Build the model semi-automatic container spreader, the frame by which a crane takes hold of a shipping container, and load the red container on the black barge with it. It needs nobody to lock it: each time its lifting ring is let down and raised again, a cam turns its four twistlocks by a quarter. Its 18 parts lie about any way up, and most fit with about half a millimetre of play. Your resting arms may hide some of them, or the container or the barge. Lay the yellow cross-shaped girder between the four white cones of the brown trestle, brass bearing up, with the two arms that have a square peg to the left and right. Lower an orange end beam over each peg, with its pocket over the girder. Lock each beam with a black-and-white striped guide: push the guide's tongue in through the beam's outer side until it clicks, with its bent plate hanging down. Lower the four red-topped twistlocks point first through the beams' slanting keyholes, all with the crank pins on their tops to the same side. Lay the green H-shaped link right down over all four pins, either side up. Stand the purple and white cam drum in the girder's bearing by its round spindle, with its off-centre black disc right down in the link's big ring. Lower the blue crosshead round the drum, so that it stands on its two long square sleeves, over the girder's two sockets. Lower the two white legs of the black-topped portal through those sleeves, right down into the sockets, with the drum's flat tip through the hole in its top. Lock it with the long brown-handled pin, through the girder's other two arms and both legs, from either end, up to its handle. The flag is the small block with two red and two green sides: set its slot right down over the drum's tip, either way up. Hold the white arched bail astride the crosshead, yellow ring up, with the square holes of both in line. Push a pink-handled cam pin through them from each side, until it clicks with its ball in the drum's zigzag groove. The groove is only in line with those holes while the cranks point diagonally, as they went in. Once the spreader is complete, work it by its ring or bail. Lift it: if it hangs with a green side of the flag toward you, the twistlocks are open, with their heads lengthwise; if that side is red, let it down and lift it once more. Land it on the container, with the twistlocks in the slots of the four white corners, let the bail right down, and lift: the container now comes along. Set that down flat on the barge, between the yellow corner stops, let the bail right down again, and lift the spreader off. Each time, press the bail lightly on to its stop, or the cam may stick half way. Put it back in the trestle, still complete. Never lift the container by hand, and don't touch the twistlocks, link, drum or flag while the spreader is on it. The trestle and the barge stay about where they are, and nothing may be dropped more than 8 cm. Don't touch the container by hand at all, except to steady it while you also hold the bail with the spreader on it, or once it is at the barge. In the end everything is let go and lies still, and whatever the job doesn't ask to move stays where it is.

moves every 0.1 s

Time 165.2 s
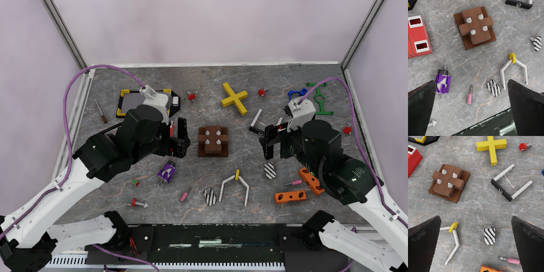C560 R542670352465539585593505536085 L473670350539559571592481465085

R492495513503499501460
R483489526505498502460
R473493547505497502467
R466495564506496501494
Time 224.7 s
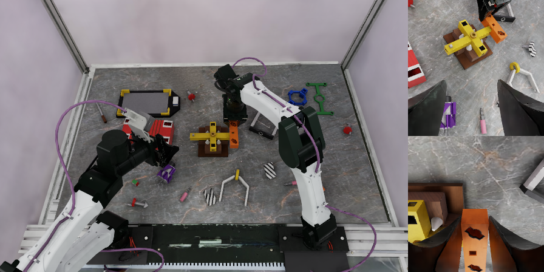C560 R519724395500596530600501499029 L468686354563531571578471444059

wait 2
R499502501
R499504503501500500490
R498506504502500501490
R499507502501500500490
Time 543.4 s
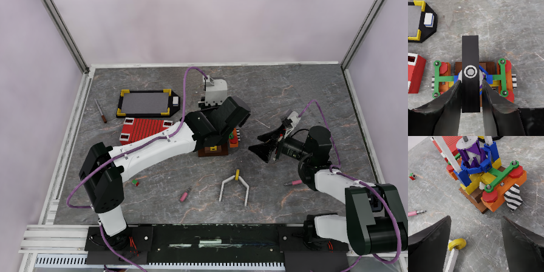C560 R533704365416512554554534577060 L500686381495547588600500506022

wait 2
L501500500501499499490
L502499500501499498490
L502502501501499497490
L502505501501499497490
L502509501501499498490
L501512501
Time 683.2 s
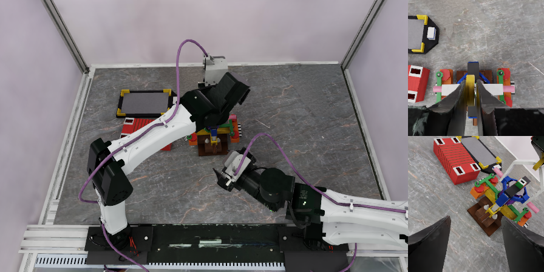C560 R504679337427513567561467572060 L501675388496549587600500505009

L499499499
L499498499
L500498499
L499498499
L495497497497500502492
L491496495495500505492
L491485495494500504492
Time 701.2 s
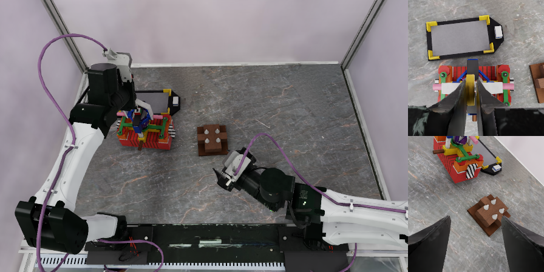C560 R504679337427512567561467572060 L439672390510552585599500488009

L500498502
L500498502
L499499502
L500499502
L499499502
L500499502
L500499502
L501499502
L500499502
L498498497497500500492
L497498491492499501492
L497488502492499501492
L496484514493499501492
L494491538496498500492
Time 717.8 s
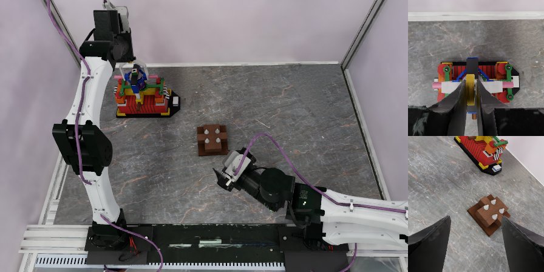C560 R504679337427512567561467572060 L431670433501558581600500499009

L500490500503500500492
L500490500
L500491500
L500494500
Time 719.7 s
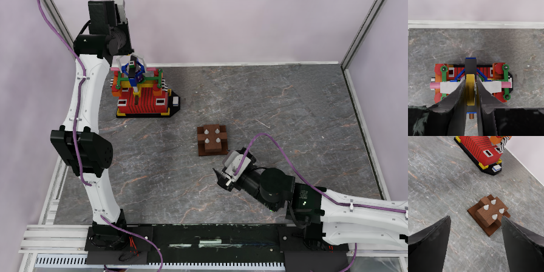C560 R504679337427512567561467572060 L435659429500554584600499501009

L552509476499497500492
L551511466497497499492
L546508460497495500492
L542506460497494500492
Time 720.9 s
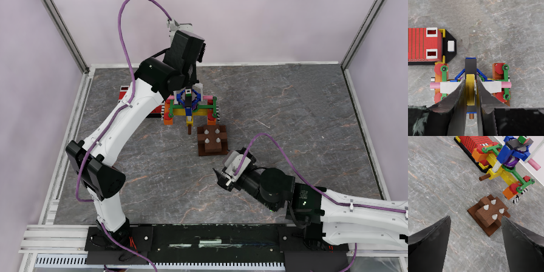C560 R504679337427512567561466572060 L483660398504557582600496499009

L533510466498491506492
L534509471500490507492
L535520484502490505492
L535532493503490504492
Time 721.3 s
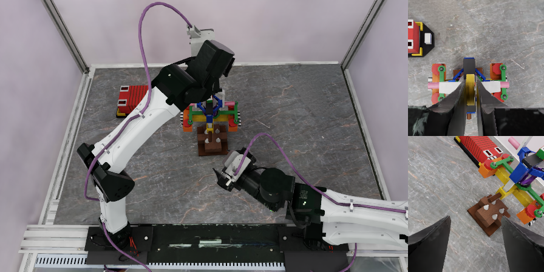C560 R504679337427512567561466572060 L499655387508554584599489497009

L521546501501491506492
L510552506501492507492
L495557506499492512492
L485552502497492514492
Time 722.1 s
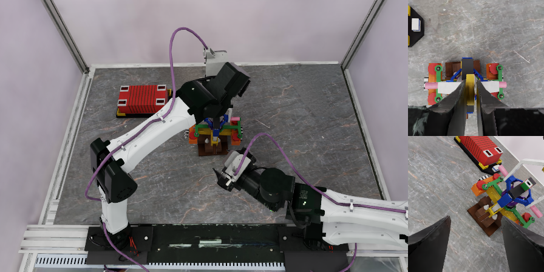C560 R504679337427512567561466572060 L504671386505557582600493499009

L485508500502494508492
L485508500502494508492
L485508499502494508492
L487505499502495507492
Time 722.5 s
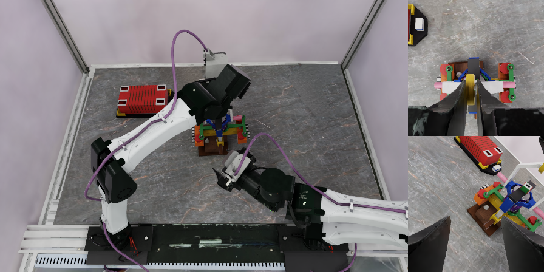C560 R504679337427512567561466572060 L503673386502557582600495501009

L488501500502496506492
L491498500502497504492
L493498500501498503492
L495499499
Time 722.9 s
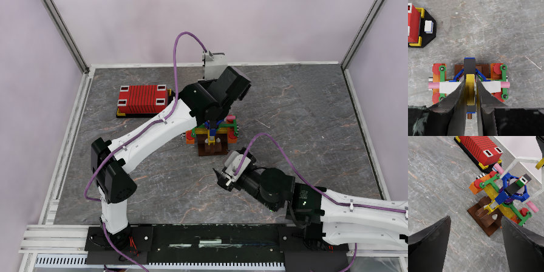C560 R504679337427512567561466572060 L501672387497554584600499505009

L498502498
L500503498
L500503498
L501503498
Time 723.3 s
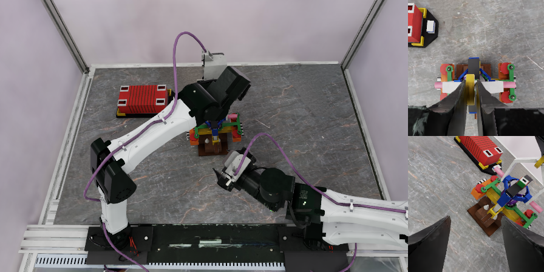C560 R504679337427512567561466572060 L500672386496555584600499505009

L501502499
L501502499
L502501500
L503501500
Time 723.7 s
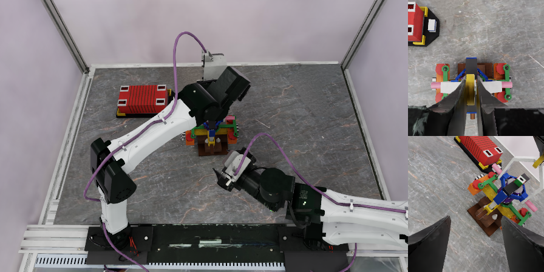C560 R504679337427512567561466572060 L500673386496555583600500505009

L503501500
L503501500
L503500500
L502500500
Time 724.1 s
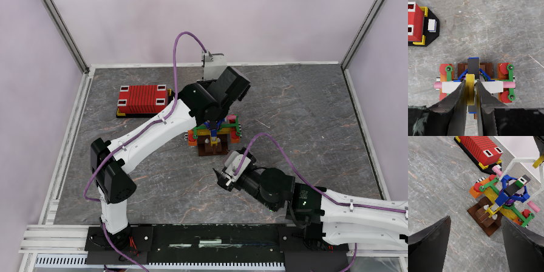C560 R504679337427512567561466572060 L500673386496555583600500505009

L502500500
L502501501
L503500500
L502500500
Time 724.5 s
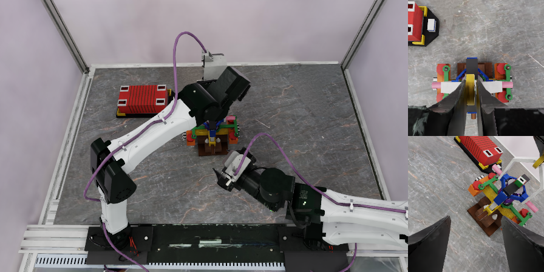C560 R504679337427512567561466572060 L500673386496556583600500505009

L502500501
hold
hold
hold
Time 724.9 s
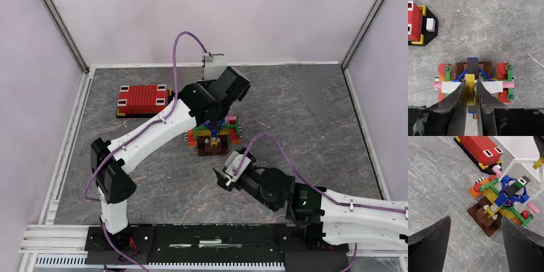C560 R504679337427512567561466572060 L500673386497556583600500504009

hold
hold
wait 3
L501500507501499499492
L502501512501499498492
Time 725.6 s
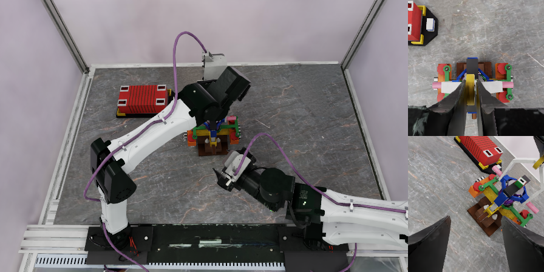C560 R504679337427512567561466572060 L501673386497556583600500504009

L502505512
L501509511500498498492
L501514510
L501519508
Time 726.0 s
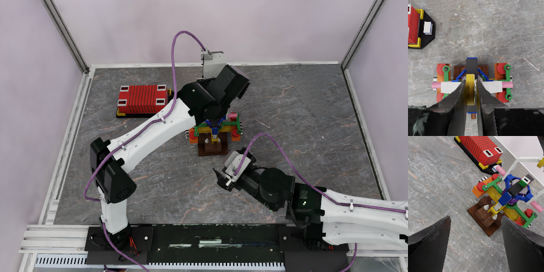C560 R504679337427512567561466572060 L501672387498554584600497505009

L500523507
L500527507
L497528505497499502492
L495526503497499502492
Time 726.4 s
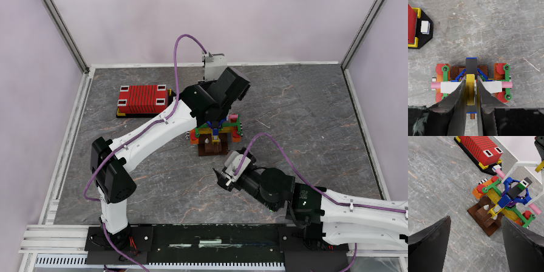C560 R504679337427512567561466572060 L502675388498554584600497504009

L493524502497499502492
L492521501497499503492
L488524498495499505492
L486525496494499506492
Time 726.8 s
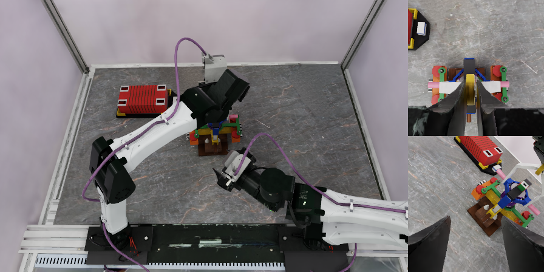C560 R504679337427512567561466572060 L503676389499553585600494504009

L486525496494498506492
L487525497494499506492
L487525497494499506492
L487525497493499506492
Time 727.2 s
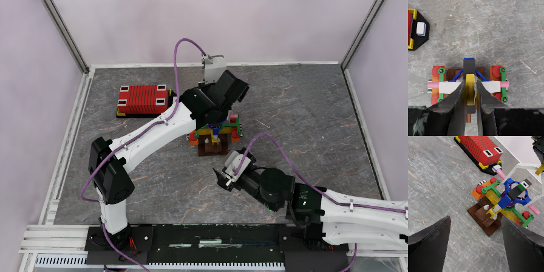C560 R504679337427512567561466572060 L502676389499553585600494505009

L487525496493499507492
L488524497493499506492
L491522496494499506492
L494517495495500505492
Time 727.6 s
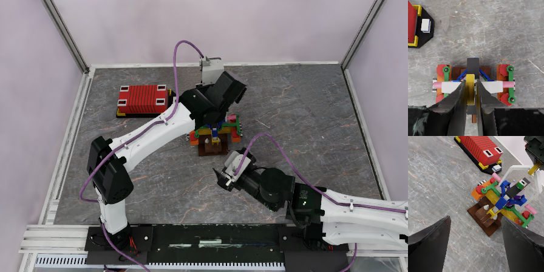C560 R504679337427512567561466572060 L500679389497554584600496506009

L497512495496500504492
L498510496496500503492
L498509497497500503492
L499508497497501503492
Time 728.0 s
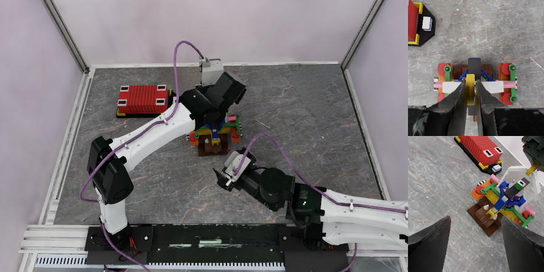C560 R504679337427512567561466572060 L500680389496555583600497506009

L499508498497501503492
L499507498497501502492
L500507498498500502492
L500505500
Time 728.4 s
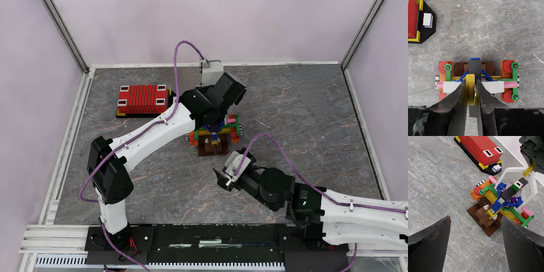C560 R504679337427512567561466572060 L499681388496557582600499506009

L501503501
L502502502
L502502502
L502501502
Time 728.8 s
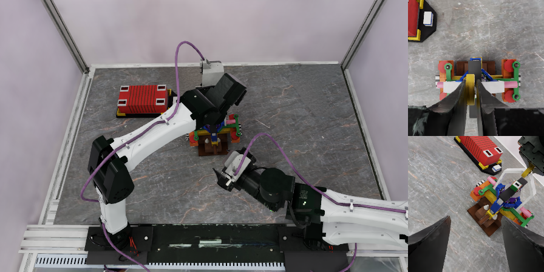C560 R504679337427512567561466572060 L499682387495558582600500506009

L501499502
L501498502
L501497502
L501497502
L501497502
L501497502
L499496498499500502492
L497495493497501504492
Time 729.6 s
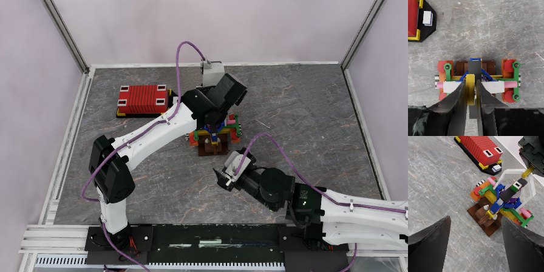C560 R504679337427512567561466572060 L499683388495558581600500506009

L496489493498501504492
L495484493499501503492
L496478495
L498473496
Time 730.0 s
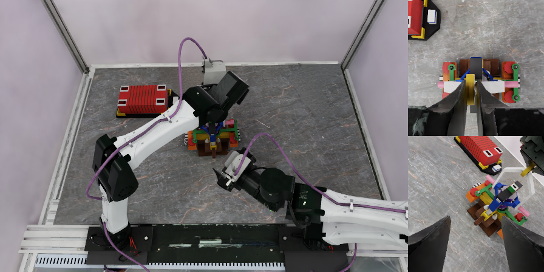C560 R504679337427512567561466572060 L499681387493560580600504506009

L499471496
L499472496
L500467497
L500462496503501497492
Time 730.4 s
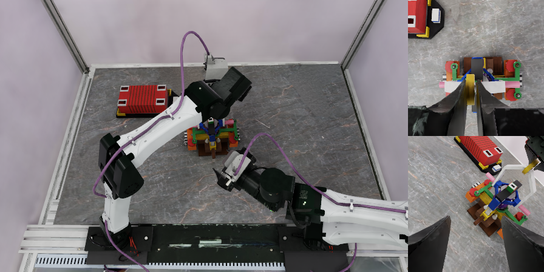C560 R504679337427512567561466572060 L498680387490562578599509506009

L504454500506501493492
L508448503508501490492
L508452503509501489492
L506459502508501490492
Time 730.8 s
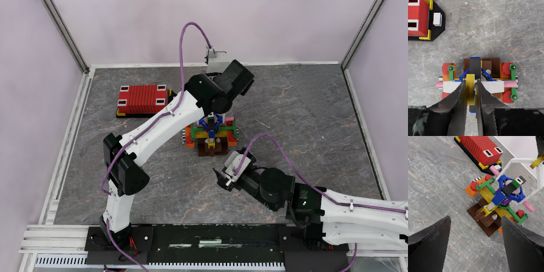C560 R504679337427512567561466572060 L499675388490562578600508506009

L504466500507501491492
L504467500507501491492
L505466501508501491492
L506465501508501490492
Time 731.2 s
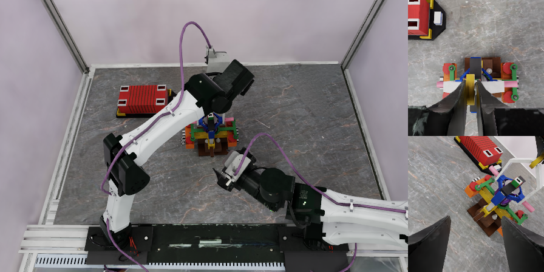C560 R504679337427512567561466572060 L499675388490562578600508506009

L505466501508501491492
L504471501507501492492
L503477500506501494492
L501482499505500495492
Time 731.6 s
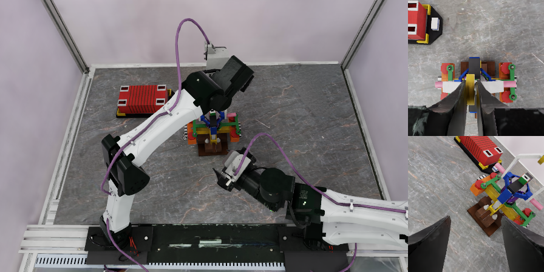C560 R504679337427512567561466572060 L500671388493560580600504506009

L500483498504500496492
L499487499503500497492
L499494500
hold
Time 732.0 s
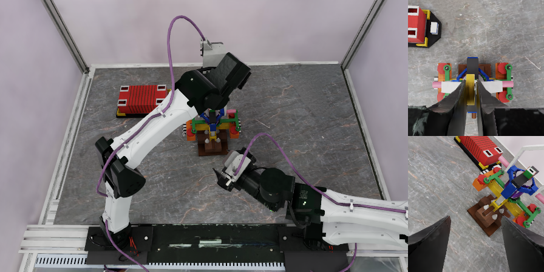C560 R504679337427512567561466572060 L500666388496557582600499506009

L501504502
L501505502
L501505501
L501505501
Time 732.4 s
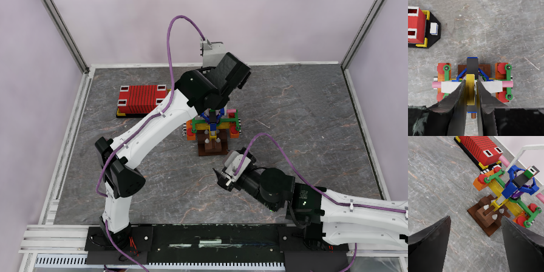C560 R504679337427512567561466572060 L500666388496557582600499506009

L501505501
L500505501
L500505501
L500505501
L500505501
L500505501
L500505501
L504505502501500499492
L508504504502500496492
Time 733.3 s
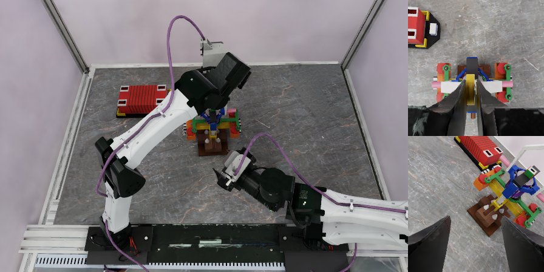C560 R504679337427512567561466572060 L500666388496557582600499506009

L508509503501500497492
L506510502
L505511500
L504512499
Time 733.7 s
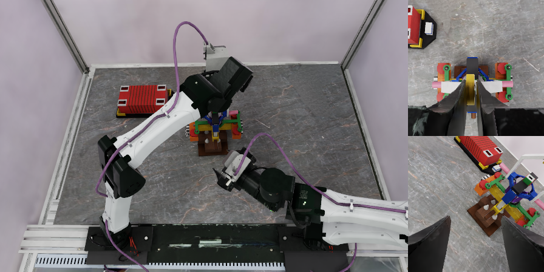C560 R504679337427512567561466572060 L502670389496557582600499505009

L502510498
L502505498501500496492
L500501498502500496492
L499498498502500495492
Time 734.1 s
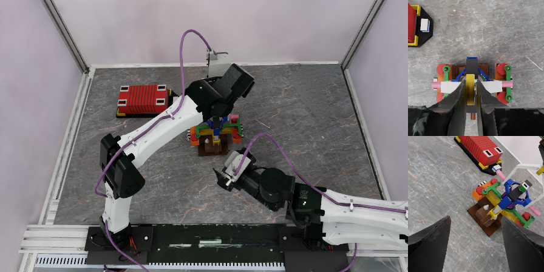C560 R504679337427512567561466572060 L503676389496557582600499505009

L498502497501500496492
L497506497
L498509497
L498513497
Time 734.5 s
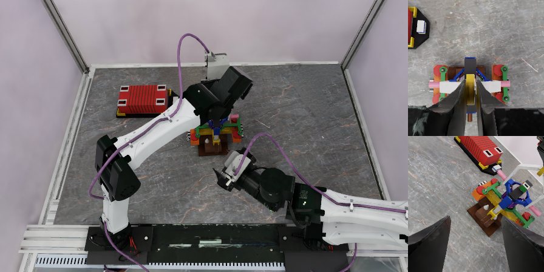C560 R504679337427512567561466572060 L504676389499555584600496505009

L495516496498500501492
L492518495496500503492
L490520493495500504492
L489522493493500505492
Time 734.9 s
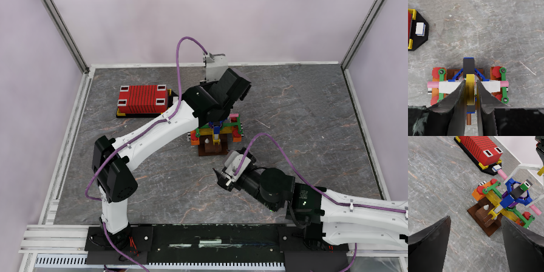C560 R504679337427512567561466572060 L503676390499553585600494505009

L488524492493500506492
L487526492492500506492
L487526492492500506492
L488526492492500506492
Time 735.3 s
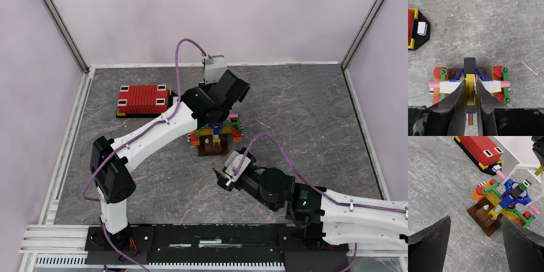C560 R504679337427512567561466572060 L503677389498553585600494506009

L490524493492501506492
L490523493492501506492
L490523493492501505492
L490522493492501505492
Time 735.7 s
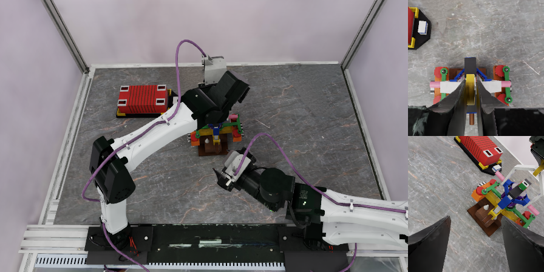C560 R504679337427512567561466572060 L502677389498553585600495506009

L491521494492501505492
L493515496493501504492
L495512496494501503492
L498510496496501502492
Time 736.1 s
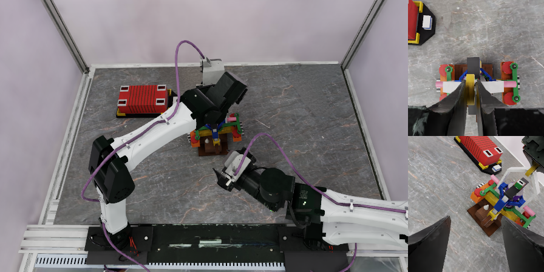C560 R504679337427512567561466572060 L499681389496556583600498507009

L501508496497501501492
L503506496
L503505497
L503504497
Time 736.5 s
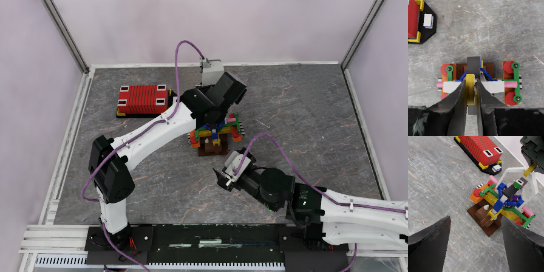C560 R504679337427512567561466572060 L499681388495557582600499506009

L503504497
L503504497
L503504497
L503504497
L502504498
L501504499
L501503499
L501503499
L501503499
L501503499
L500503499
L500503500
L500503500
L500502500
L500502500
L500502500
L500502500
L500502500
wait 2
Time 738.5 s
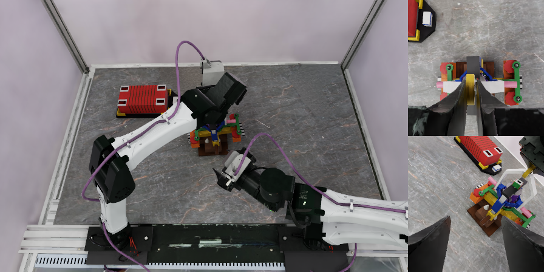C560 R504679337427512567561466572060 L499682388495558581600499506009

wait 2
L498496496498500502492
L497492492497501504492
L497486493497501504492
L499479495
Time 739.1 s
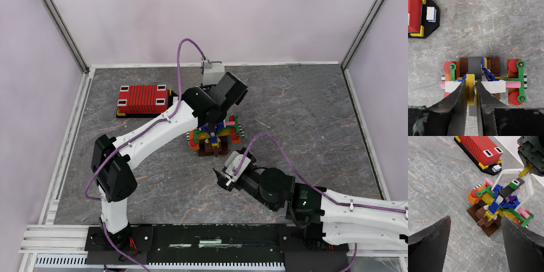C560 R504679337427512567561466572060 L498683386493562579600504506009

L501472497
L502466500503499499492
L499461500504499499492
L498462500504499499492
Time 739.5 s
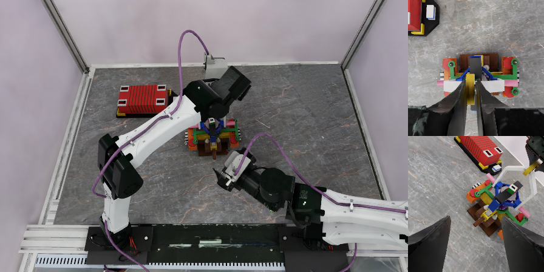C560 R504679337427512567561466572060 L499680386493564576600506504009

L501459503507499497492
L506450507510498493492
L505451508511498492492
L504452508513498491492
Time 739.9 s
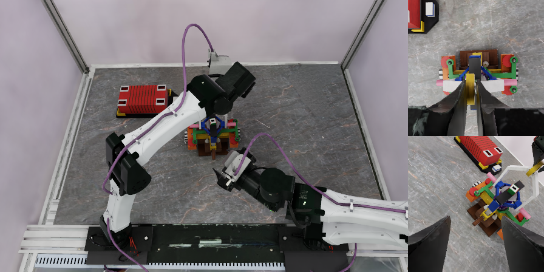C560 R504679337427512567561466572060 L501678386493567574600508503009

L499455508513497491492
L499456508513497491492
L499456508513497492492
L499456508513497492492
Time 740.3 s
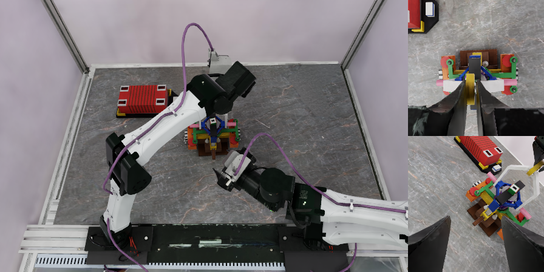C560 R504679337427512567561466572060 L501677385493567574600507503009

L499458508513497492492
L498463508512497493492
L496470507511497495492
L495473508510497495492
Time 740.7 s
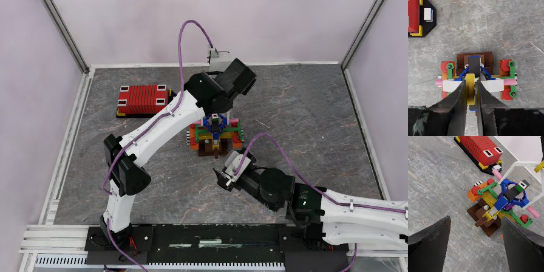C560 R504679337427512567561466572060 L502673385496564577600503502009

L496476508509497496492
L496484507506497497492
L498495505503498499492
L500503504
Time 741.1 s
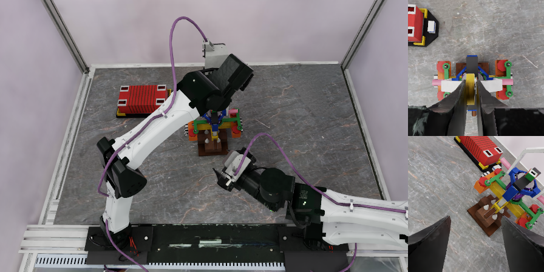C560 R504679337427512567561466572060 L501666387496557582600499505009

L501507502
L501507501
L501507501
L501507501
